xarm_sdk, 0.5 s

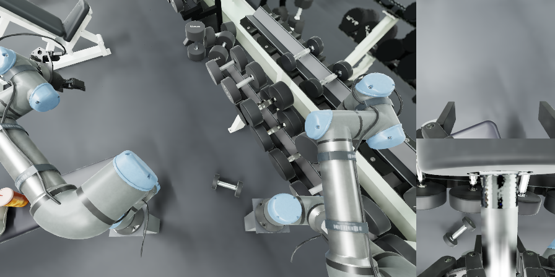R 244 -512 867, 1 -8 -100, -86 -51 3, 33. L 469 518 920, 46 -1 -89, 3 -100 2, 87. Camera -123 -35 1574, 47 -1 -88, -2 -100 0
right.set_servo_cartesian([243.5, -512.1, 866.8, 178.4, -4.2, -59.3])
right.set_gripper_position(324)
left.set_servo_cartesian([469.3, 518.4, 920.2, 178.5, -27.0, 2.5])
left.set_gripper_position(848)

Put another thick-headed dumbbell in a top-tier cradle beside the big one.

right.set_servo_cartesian([229.9, -616.9, 942.4, 179.6, -8.1, -61.8])
right.set_gripper_position(0)
left.set_servo_cartesian([469.3, 518.4, 920.1, 178.6, -27.1, 2.5])
left.set_gripper_position(849)
